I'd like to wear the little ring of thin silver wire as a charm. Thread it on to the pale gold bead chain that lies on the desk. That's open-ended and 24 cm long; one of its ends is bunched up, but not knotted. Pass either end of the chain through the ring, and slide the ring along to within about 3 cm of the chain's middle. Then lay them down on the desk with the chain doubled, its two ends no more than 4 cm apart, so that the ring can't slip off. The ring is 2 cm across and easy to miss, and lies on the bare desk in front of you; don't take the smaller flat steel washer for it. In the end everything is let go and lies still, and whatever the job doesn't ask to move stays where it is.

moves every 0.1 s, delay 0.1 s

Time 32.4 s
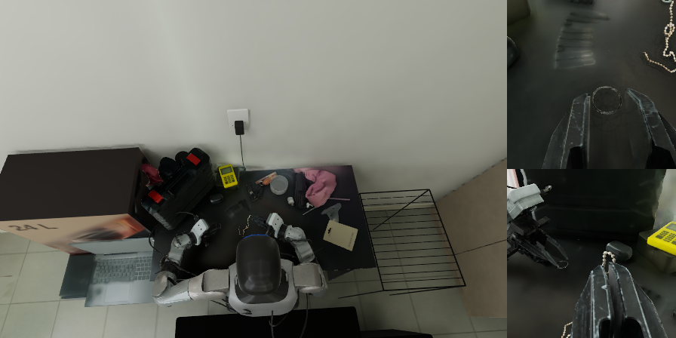C563 R499757331410512543543502590001e557770272 L465785329573542553559499419020e427745264

R508478501505500506500 L509501499
R508479500504500506500 L508502499
R506479500504499506500 L512501499
R505479500504499506500 L515501500
R504479500504499505500e505498506 L519501499
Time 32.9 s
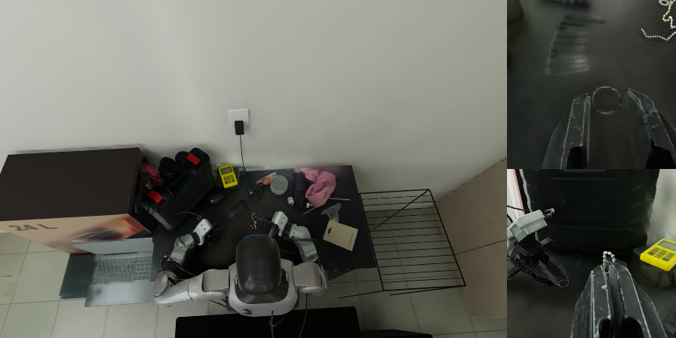C563 R502750331410504543543501590001e558770273 L468785329573543553559499419020e427746264

R504479500504500505500e506498506 L520501499
R504479500504500505500 L520502499
R504479500504500506500 L519501499
R503481500504500505500 L519502499
R502483500504500505500 L519502499
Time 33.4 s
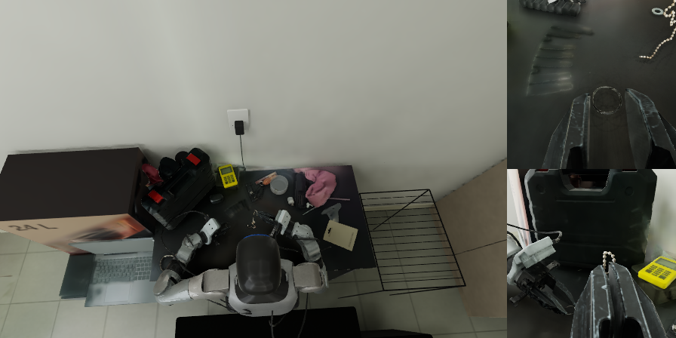C563 R503743331409497542542501591001e559769275 L476785330573543553559499419020e428747265

R501483500504500505500 L520502499
R501483500503500505500 L520502498
R501483500503500504500e505497507 L520502498
R501484500503500504500e507497506 L520502498
R501485500503499503500 L520502498
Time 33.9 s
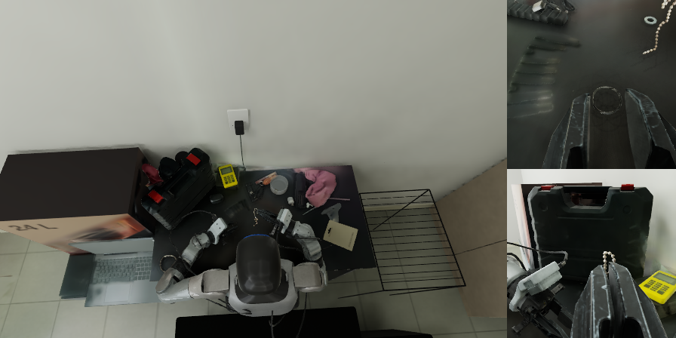C563 R504739331410492542542501591001e559769277 L483786330573543553559499419020e429750267

R501484500503500503500 L520502498
R501486500 L520501498
R501488500 L519502498
R501489500 L519502498e508513503
R502490500e509495506 L518502498e508513502
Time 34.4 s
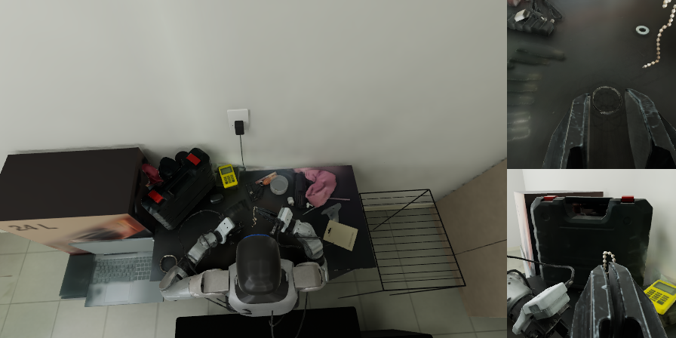C563 R503734331410490541542501591001e560768280 L489786331573543553559499419020e431753269

R502491500e511494504 L515500498
R501490500 L512499500
R500488500502500503500 L513500499
R501490501 L514500498
R502492501 L513500498
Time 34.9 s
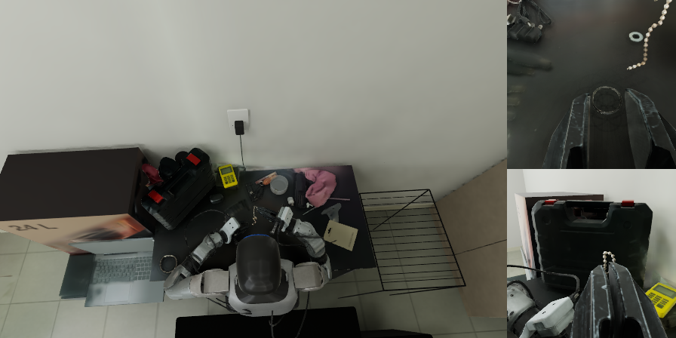C563 R503732331410490541541501591001e563767282 L494787331573544553559499420020e433757270

R502492501e509494504 L512500498
R502492501e511493504 L511500498
R501491500 L511499498
R501491501 L511499498
R501492501 L511499498
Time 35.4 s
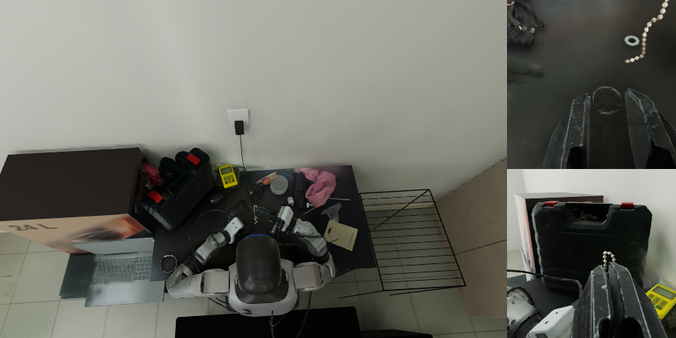C563 R503730331409490541541501591001e565765283 L497787331572544553559499420020e434758271

R502493501 L510499498
R502494502 L510499498
R502495501e509494501 L510498498
R502495501e510494501 L511498498
R502495501 L511498498
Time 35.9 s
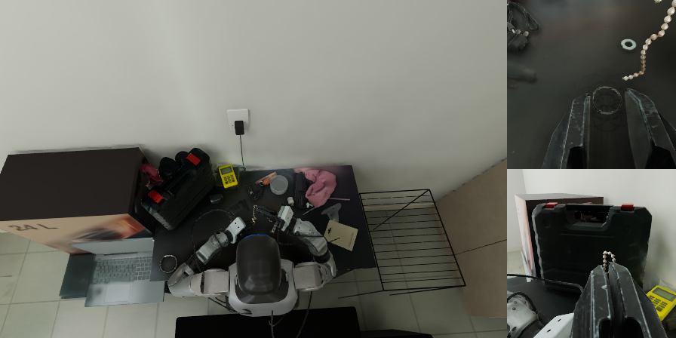C563 R503730331409491541541500591001e566764284 L499788331572544553560499420020e435759272

R502494502 L511499498
R502496502 L511499498
R501497501 L509499498
R501498501 L507498498
Re506496500 L506498498
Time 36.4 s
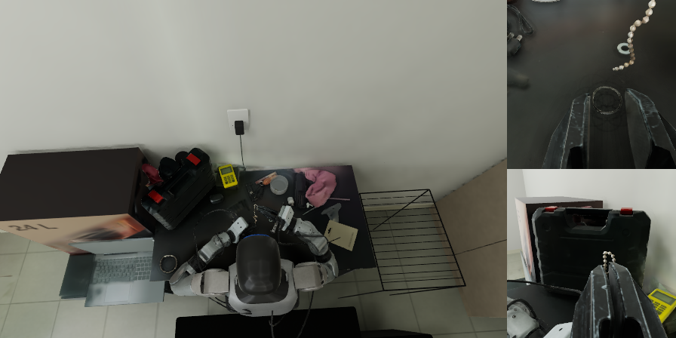C563 R504729331410488541542500591001e567763284 L501788331572544553559499420020e436760273

Re506496500 L506498498
L506497498
L505497498
L504498498
L502499499
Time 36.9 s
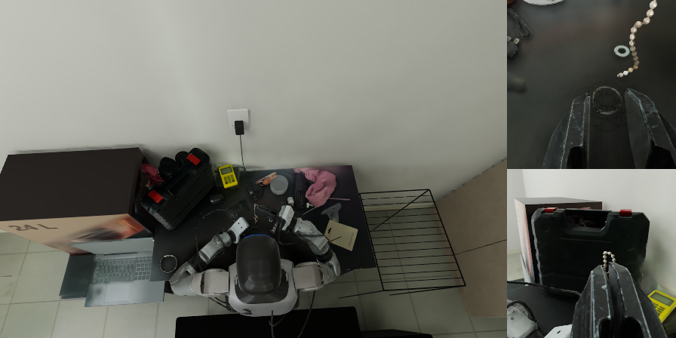C563 R504728331410488542542500591001e568763284 L502787331573544553559500419020e436761273

hold
hold
hold
hold
hold
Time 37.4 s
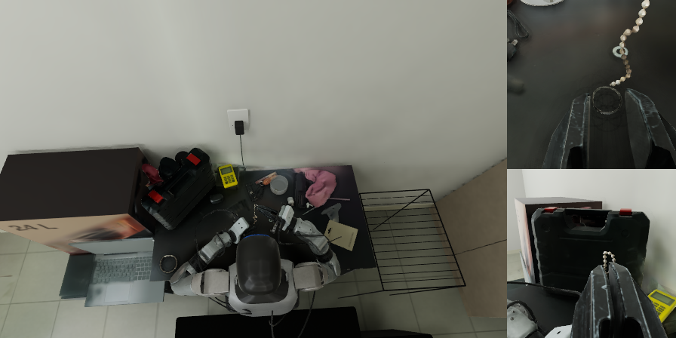C563 R504729331410488542542500591001e569763284 L502787331573544553558500419020e436761273

hold
hold
hold
hold
hold
hold
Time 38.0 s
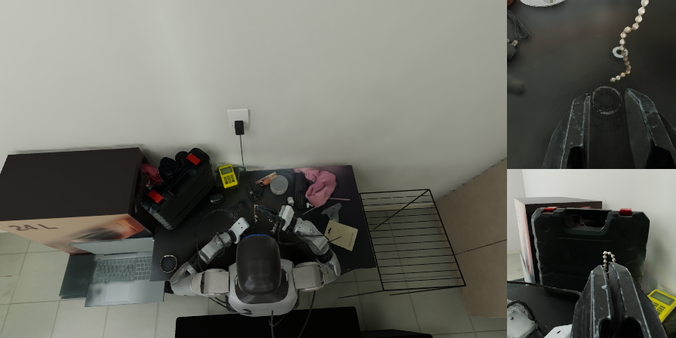C563 R504729331410488542542500591001e569762284 L502787331573543553558500419020e436761273

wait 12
L501500499
L501500498
L502500497
L501501497
L500499497
L500497498
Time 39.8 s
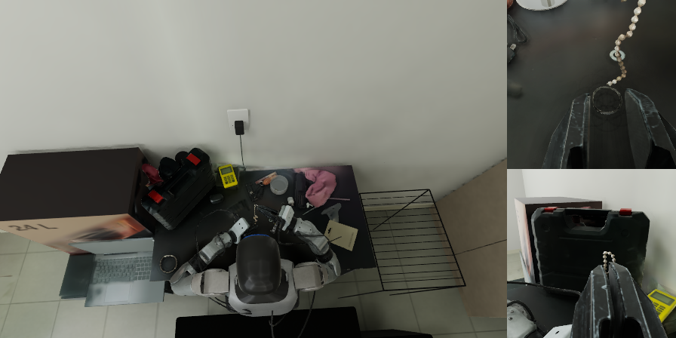C563 R504729331410488542542500591001e569762284 L503786330574543553558500419020e436760273

L499492498
L498487500
L499484500
L499483500
L499484500
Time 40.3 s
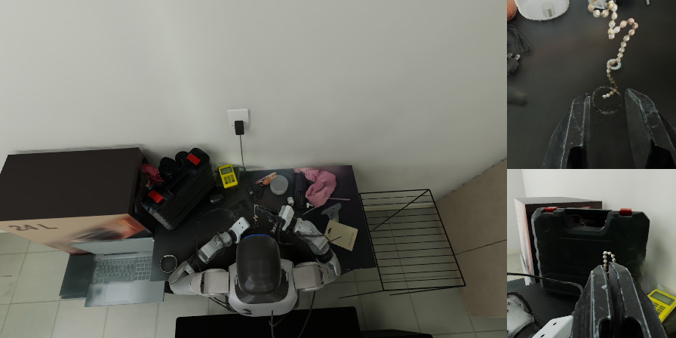C563 R504729331410488542542500591001e569762284 L503781330573543553558501418020e435759274

L499484500
L499487500
L498490500
L498495500
L498498501
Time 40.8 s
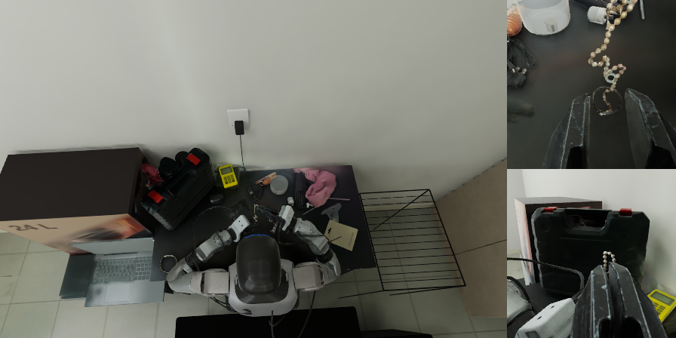C563 R504729331410488542542500591001e569762284 L503776330574543552558501418020e434758276

L498500501
L498500501
L498500501
L498501501
hold
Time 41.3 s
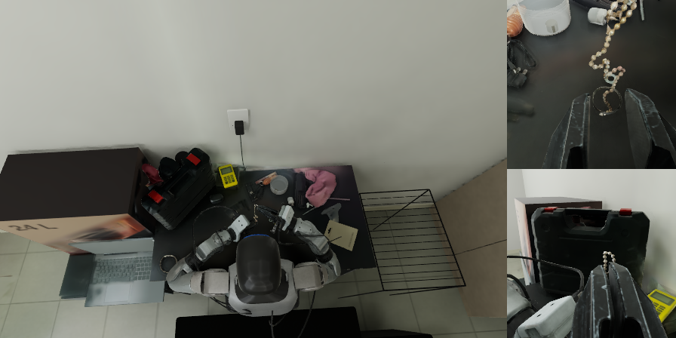C563 R504729331410488542542500591001e569763283 L503776330573543552558500419020e434757276

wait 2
R500506500 L499495501500500499500
R500511500 L500489500501500498500
R500515501 L500484500
R500515500 L501482499502500497500
R499515500 L501482499502500497500
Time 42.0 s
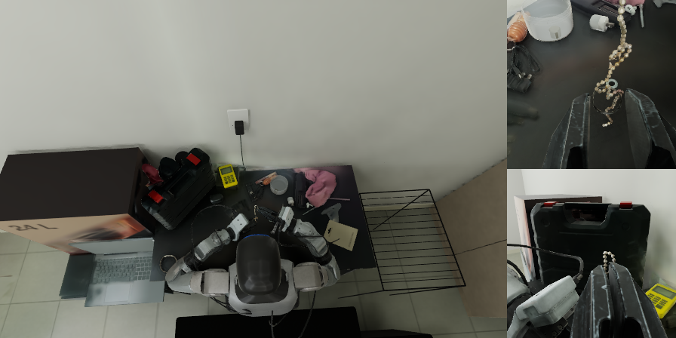C563 R504734331410489542542501591001e568764280 L503771330574541553558500419020e433756277

R499511500 L501486499502500498500
R499511500e502499492 L500486499502501498500
R499513499e502499491 L500485500
R499511499 L500487500501500498500
R495506499 L497495499
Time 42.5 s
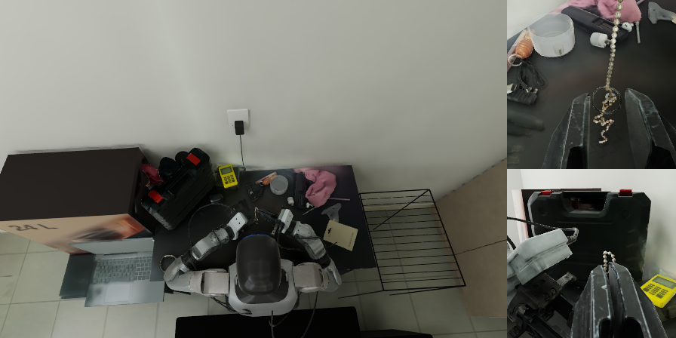C563 R504740331410489542542501591001e568764276 L503765330575537554558501419020e432754277

R492504499501499499500 L493503499
R488505498 L488505500
R485506498500498498500 L485505502502500501500e492489488
R484507498 L483505502e491488488
R486506499499499497500 L486504502
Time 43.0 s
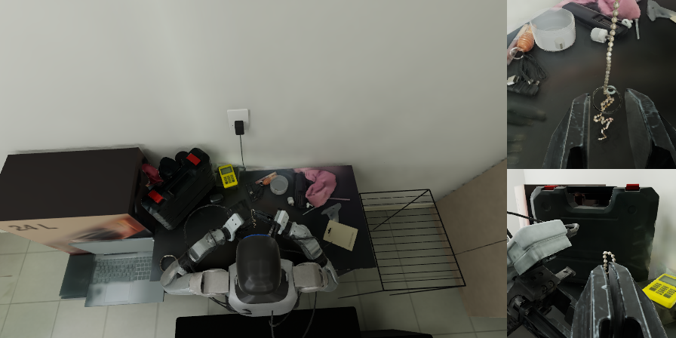C563 R499742331409490540540500591001e566765276 L498767329575538553558499418020e430752273

R486506499e498500507 L487503502501501500500
R485505498500499497500 L486504502
R484506497 L483506502
R484506498500499498500 L483506502
R486505498 L485504502
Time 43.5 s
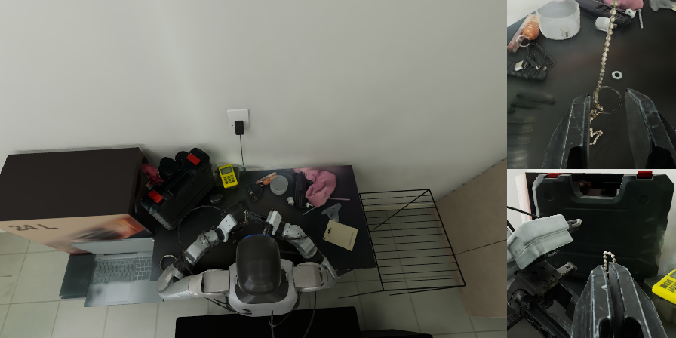C563 R494745330408494540540500592001e565766279 L492770329576538552557498418020e428749268

R486505498500499498500 L485505502
R486507498500499498500 L485506501501501502500
R484507499500499497500 L483508501
R484507498500499497500 L483508501
R485507498500498498500 L484508501
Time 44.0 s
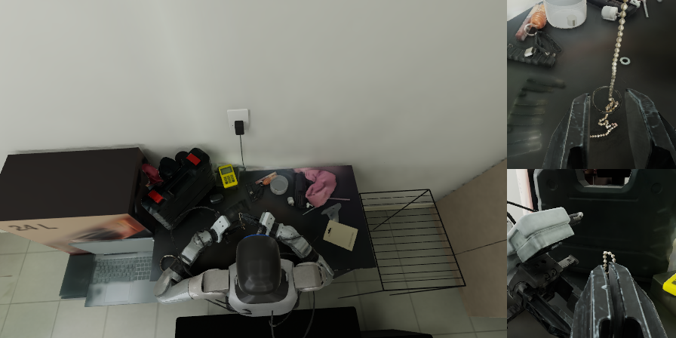C563 R488748330408497539539500592001e562767281 L487772328576539552556498417020e428747265

R485508498499498498500 L484508500
R485508499500499498500 L484509500501501502500
R485507498500499498500 L484509500
R485508498500499497500 L484510500
R486506498500498497500 L485510500500501501500
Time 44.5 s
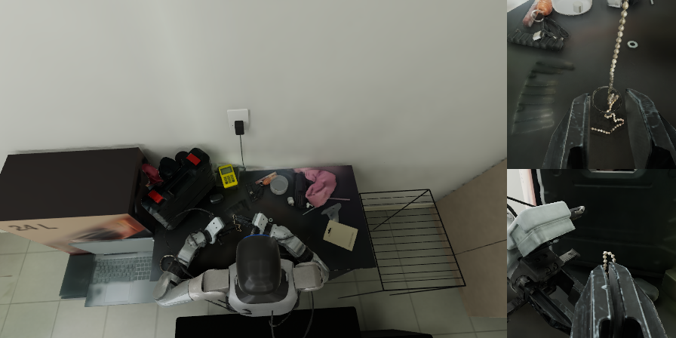C563 R482753329407502537537500593001e558768283 L480776328577539551556499417020e428747263

R486507498500498497500 L485510500
R486508498500498497500 L485510500500501502500
R486508498 L486510499
R487507498500499498500 L487510499
R488505498500499498500 L488510499
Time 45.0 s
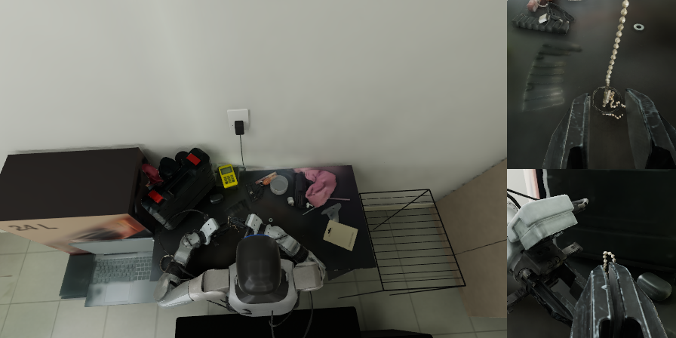C563 R477758329407507535535500594001e556768285 L475780328577540550555499416020e428748262

R491501498 L491508499
R492502498 L492508499499501501500
R492502498501499499500 L492508498
R491501498501498499500 L492508499
R491500498 L493507498
